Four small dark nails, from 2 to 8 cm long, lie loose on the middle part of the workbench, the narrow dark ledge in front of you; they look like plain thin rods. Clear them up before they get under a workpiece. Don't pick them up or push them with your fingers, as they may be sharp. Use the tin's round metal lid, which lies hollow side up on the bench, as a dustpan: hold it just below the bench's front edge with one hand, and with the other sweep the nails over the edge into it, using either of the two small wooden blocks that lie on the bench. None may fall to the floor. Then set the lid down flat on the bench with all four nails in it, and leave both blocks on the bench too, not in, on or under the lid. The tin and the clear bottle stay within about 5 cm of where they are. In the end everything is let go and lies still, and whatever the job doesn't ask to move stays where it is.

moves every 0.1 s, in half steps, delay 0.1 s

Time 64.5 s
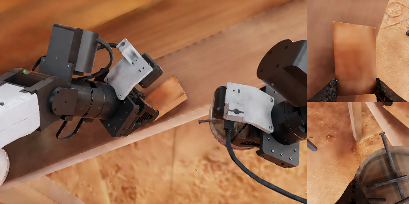C559 R497664321430571510511497599000 L460676341552580529556493418044

R500514564500504491500
R497538560497500489500
R498562558492498485500
R497566551491496486500
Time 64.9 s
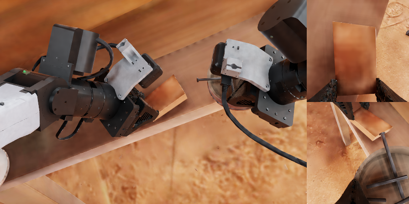C559 R497660335430569516516494598001 L460676340552580529556493418044

R499562561491498486500 L505502503498498499500
R498558558492498489500 L510504503497496501500
R491554550491496491500 L511506506
R495560538491496491500 L512508511497492501500
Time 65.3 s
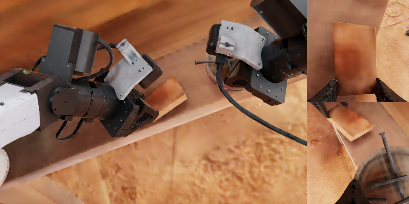C559 R496663346431570517517494598001 L460676340552580528557492418044

R498566529492496489500 L517508514497492501500
R499562515492496489500 L519508515497492501500
R499566506492496489500 L521514516498494504500
R499566502491496491500 L519522515495492504500
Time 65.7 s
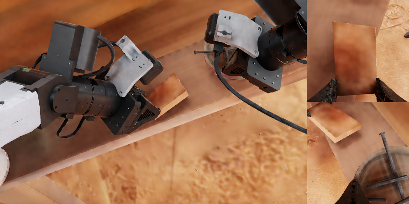C559 R496666352431570517517494598001 L461674341553580529559490420044

R499566502491496491500 L516530513494492506500
R499560502493498492500 L510536510494492506500
R496556503494498494500 L509540509493492508500
R495552502494498494500 L509538512495492509500
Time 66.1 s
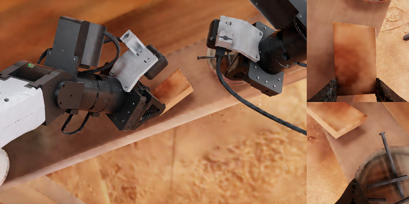C559 R496670352432572515517495598001 L463673342553580529560489421044

R495556502496498495500 L511538513496492507500
R495558502496498495500 L512536511496492507500
R495552502 L510534510496494507500
R495548502 L507532513499496506500
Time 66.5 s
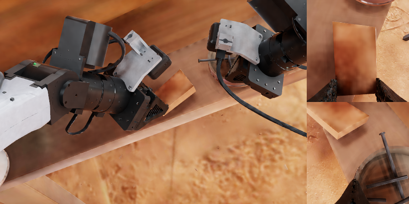C559 R496672352433572515517496599000 L464674342552581529562488422044

R496544500 L503532511499496506500
R496546500496498495500 L503532511499496506500
R498546499496498495500 L503532511499496506500
R498546499496498495500 L503532511499496506500
R498546499496498495500 L503532511499496506500
R498546499494498494500 L503532511499496506500
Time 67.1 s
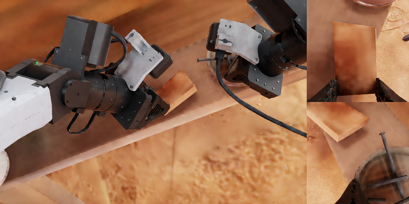C559 R496672352432572515517495598000 L465674342551581529562488422044

R498546499494498494500 L501528507499498506500
R498540499496498495500 L500516504
R496528500 L502502505
R495522502 L502496505
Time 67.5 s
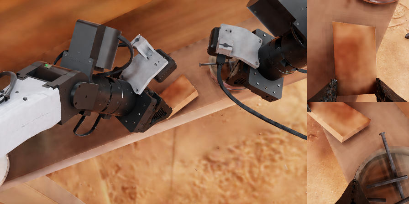C559 R496675352433573514516496599000 L465679343549583528563489423044

R495522502 L502496505
R496522500
R496522500
R495522502
R496524500
R496522500
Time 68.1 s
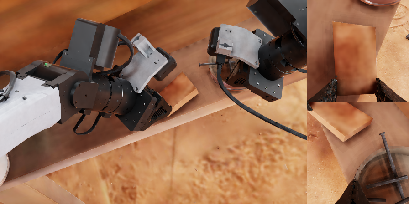C559 R496675352433573514516496599000 L465678343549582529563489423044

R496522500
R496524500
R496524500
R496524500
R496524500
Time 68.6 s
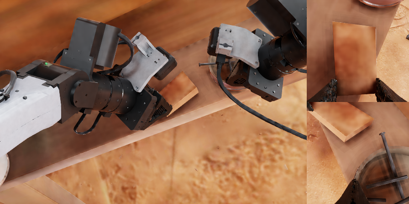C559 R496674352433573514516496599000 L465678343549582529563489423044

R496524500
R496520500
R495510502
R497504501
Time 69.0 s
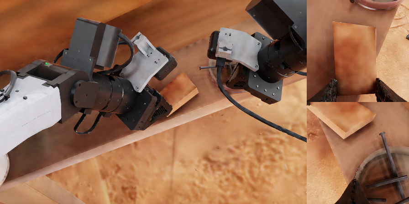C559 R496677352434574513516496599000 L465678343549582529563489423044

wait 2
R501504498
R499504497498500499514 L503498504502500501500
R500506496498500499514 L503496506504500502500
R498476495498500499511 L506496510504500505500
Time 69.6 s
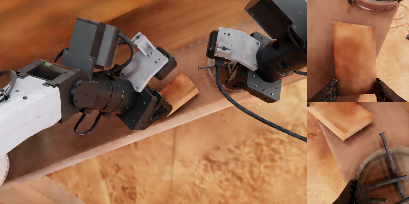C559 R496677352433573513515496599008 L465678344549582529563490423044

R497444496 L505496512506500506500
R497416496 L503498511506500506500
R502394492 L501500510506500506500
R506404489 L499500506504500505500
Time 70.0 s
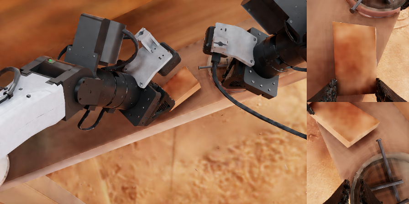C559 R495674353434574513515497599014 L466677345547582532564493423044

R527398480 L501500507504500505500
R549402472 L502498508504500505500
R561414467 L504498509506502506500
R579422463 L507498508504502505500
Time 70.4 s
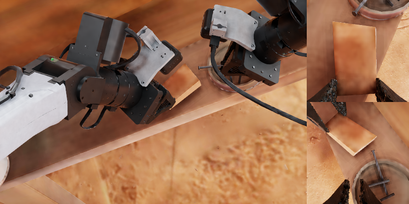C559 R496662352432572514515496599014 L467677346545583533564495423044

R584436463496500495500 L507500504
R584448459494500494500 L507502504
R574452460494500494500 L506504501
R552464467496500495500 L512502504
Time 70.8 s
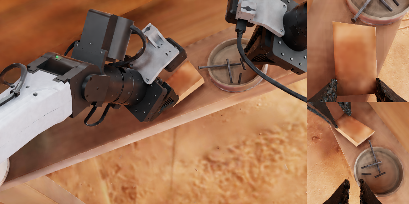C559 R506653350432572514516496599014 L468677347545583534564497423044

R534478471496498495500 L517502502
R526490473496498495500 L523500503
R525496475494500494500 L524500502
R524494477494500494500 L517502502
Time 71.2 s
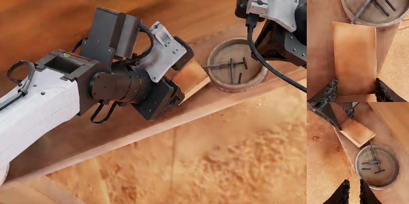C559 R508650349432572514516495599014 L471677348545583534563498422044

R523492478496500495500 L512504502
R523490478496500495500 L511504501
R523490478496500495500 L512504502
R523490478496500495500 L515502501
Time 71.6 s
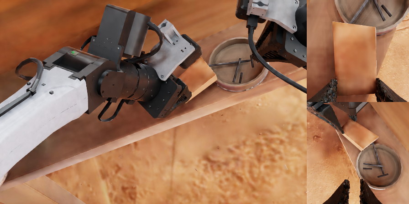C559 R508651348432572514516496599014 L474677348545583534562499422044

R523490478496500495500 L517502502
R523490478496500495500 L515502501
R522490480 L509504500
R518488483 L503504499
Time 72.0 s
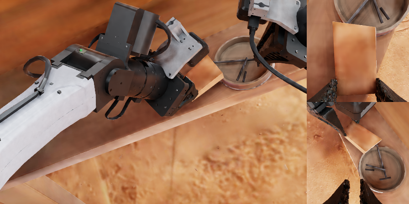C559 R509651348433573513516497599014 L477676349545583534562499422044

R510490490
R509496491
R508498493
R508496493
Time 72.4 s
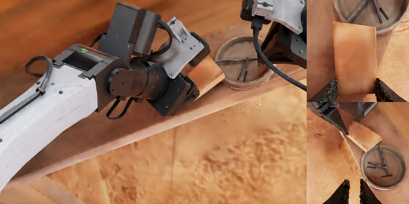C559 R510650347433573513516497599014 L477676348545583534563498422044

R508496493
R507496495
R507496495
R507496495
R507496495
R507496495
R506496494
R506494494
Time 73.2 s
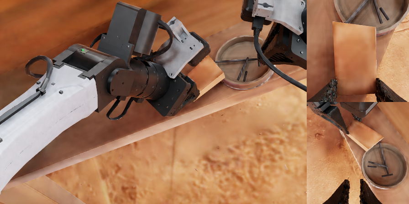C559 R510650346433574513516497599014 L477676348545583534563498423044

R504494497
R504496497
hold
hold
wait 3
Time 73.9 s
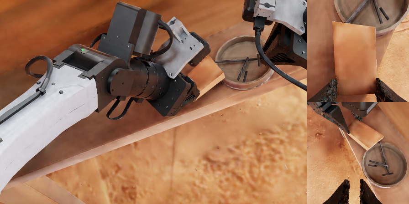C559 R511649346434574512516497599014 L477676348545583534563498423044

hold
hold
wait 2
L504498502
L508494502
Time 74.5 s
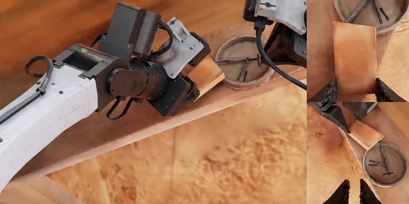C559 R511649346434574513516497599014 L477677349545583534563498423044

L512494502
L514492499
L515492497
L516492495
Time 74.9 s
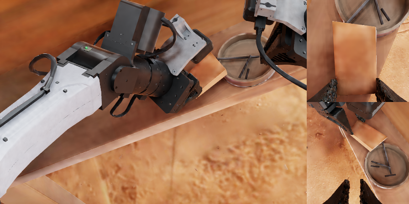C559 R511649346434574513516497599014 L479677350544583535563499423044

L515492494
L513492493
L511490492
L508488493
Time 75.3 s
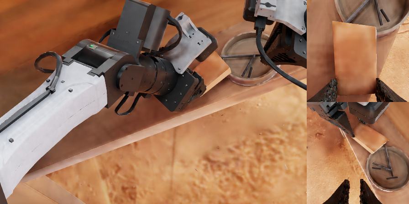C559 R511649346434574513516497599014 L480677351544583535564499423044

L497468494
L486448492
L465454488500496500500
L446460487501492498500
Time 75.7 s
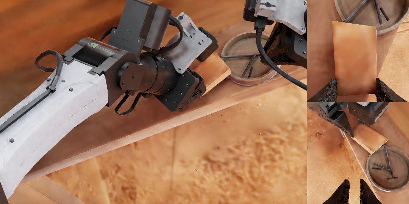C559 R511649346434574513516497599014 L480676350543583534564499423044

L425470480503488499500
L411474488505482498500
L417464507514480496500
L426452519518480492500
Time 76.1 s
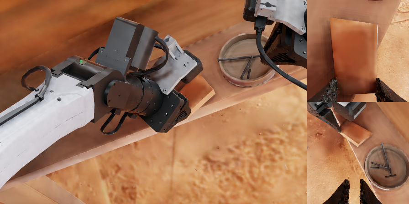C559 R511649346434574513516497599014 L471682343539587530566496425044

L447450522517484493500
L457458520516488495500
L464468517514488496500
L466468516514490496500
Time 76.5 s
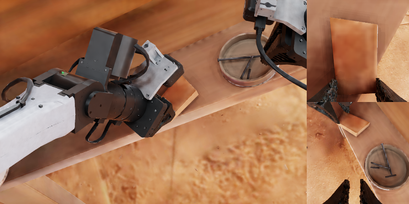C559 R511649346434574513516497599014 L465683343539586534570497429044

L465478515511490497500
L464486512510490499500
L464490512507490499500
L464492512506490501500
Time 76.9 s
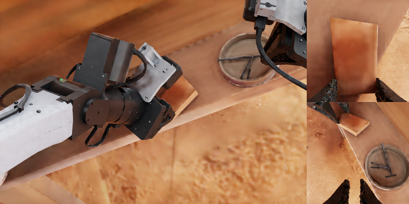C559 R511649346434574513516497599014 L465683343540584537570498429044

L462498511506490501500
L460504510506490501500
L460510510504488502500
L460514510504488502500
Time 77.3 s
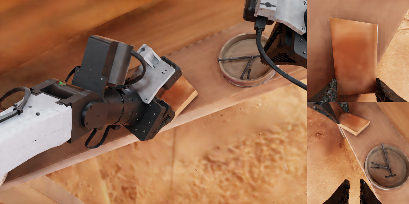C559 R511649346434574513516497599014 L465683343541583538571498429044

L459514509503488504500
L459512509503490504500
L459512509502490505500
L459512509502490505500
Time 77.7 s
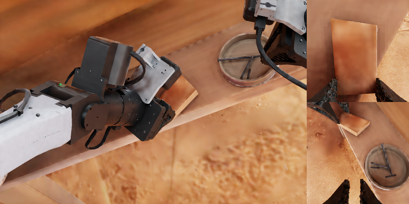C559 R511649346434574513516497599014 L465683343541583539571498430044

L459512509502490505500
L459512508502490505500
L459512509502490505500
L459512508502490505500
L465508506502490505537
L471504503502490505537
L474474502501492503523
L482446499
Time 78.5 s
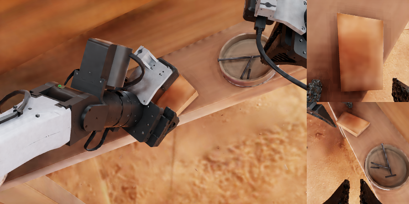C559 R511649346434574513516497599014 L463684343538583540573500431079

L483422498
L484396500
L481368497507496495500
L477346492513496493500
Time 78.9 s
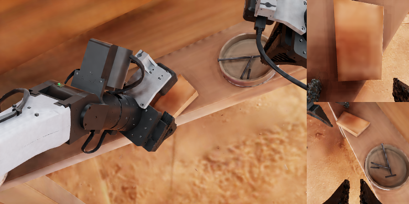C559 R511649346434574513516497599014 L462684340535587535573498432080

L462342466513496493500
L447358437510496494500
L434384412504496497500
L431398406
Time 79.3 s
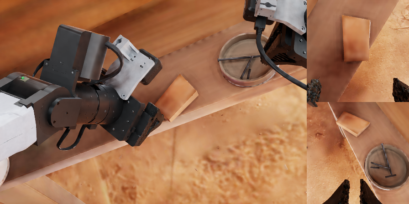C559 R511649346434574513516497599014 L459666335537584539573500432080

L447420437
L465440468505498498500
L479460489505498498500
L481474490
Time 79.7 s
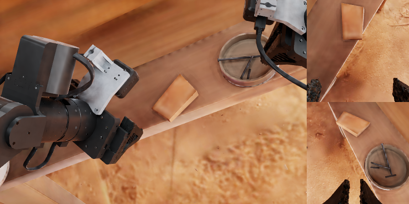C559 R511649346434574513516497599014 L454658327537584540574500432080

L481472490
L480472491
L480472491
L481472492
L481472492
L481472492
L481472492
L481472492
L483470493
L490470497506498497500
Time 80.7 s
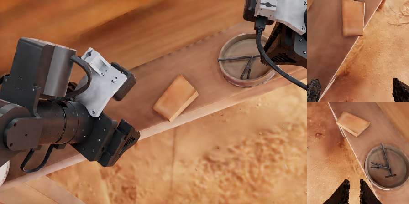C559 R511649346434574513516497599014 L452658326536585539574499433080

L498478499
L499492497
L500496500
L502494501
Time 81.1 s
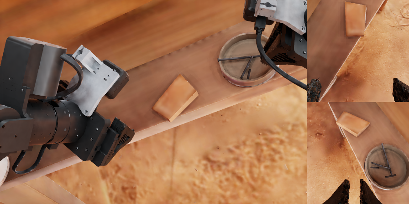C559 R511649346434574513516497599014 L451655325536584541575500433080

L501492503
L501492503
L501492503
L501492503
L501492503
L501492503
L501492503
L503492504
L503496504
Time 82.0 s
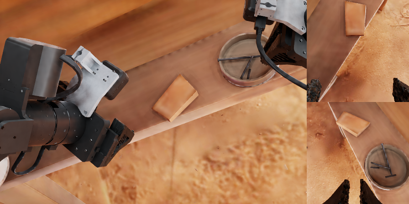C559 R511649346434574513516497599014 L451655325537584541575500433080

L503498504
L503498504
L503498504
L503498504
L503498504
L503498504
L503498504
hold
L503498504
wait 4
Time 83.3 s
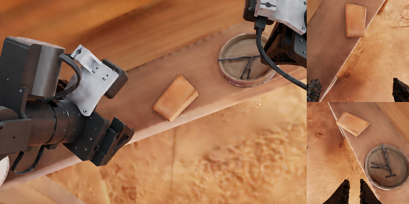C559 R511649346434574513516497599014 L451655325537583541575500433080

done
